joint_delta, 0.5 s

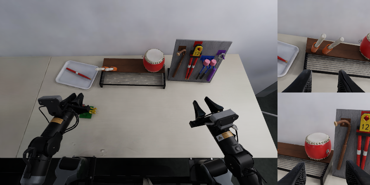R joints 18 29 -23 8 7 -7, 230 -232 313, 94 30 -14, 31 -95 0, 44. L joints -5 38 -33 -11 20 -1, 255 269 312, 93 -13 -33, -6 -98 20, 26. Camera 0 0 850, 45 3 -89, 2 -100 -2

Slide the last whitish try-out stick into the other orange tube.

R500500500500500500499 L469404593582411548501
